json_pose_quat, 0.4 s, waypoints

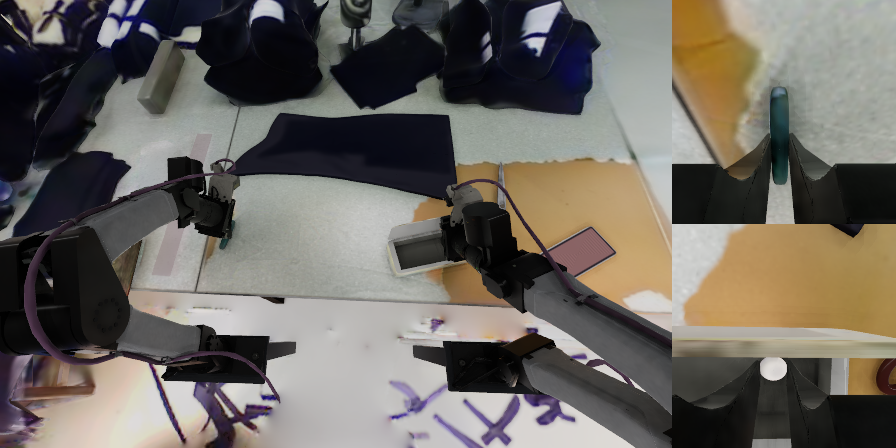R 270 -220 49, 67 12 -73, 23 -97 5, 19. L 295 345 16, 25 -7 -96, -23 -97 1, 12. Camera 41 7 695, 38 6 -92, 2 -100 -6
{"right": {"position": [0.270, -0.220, 0.049], "rotation": [0.018, -0.923, -0.119, -0.366], "gripper": 0.019}, "left": {"position": [0.295, 0.345, 0.016], "rotation": [0.018, 0.984, -0.115, 0.132], "gripper": 0.012}}

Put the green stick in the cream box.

{"right": {"position": [0.258, -0.227, 0.031], "rotation": [0.009, -0.932, -0.118, -0.343], "gripper": 0.031}, "left": {"gripper": 0.002}}
